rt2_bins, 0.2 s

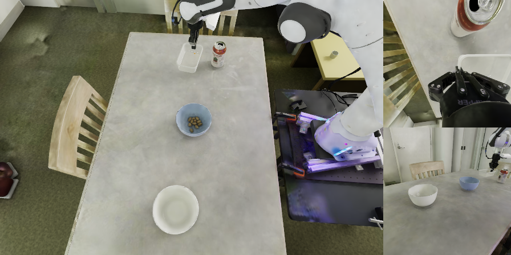R 591 -458 76, 2 5 -100, 18 98 5, 5. Camera 540 395 852, 4 -45 -89, -100 -7 0

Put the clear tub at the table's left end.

0 128 128 128 128 128 128 255
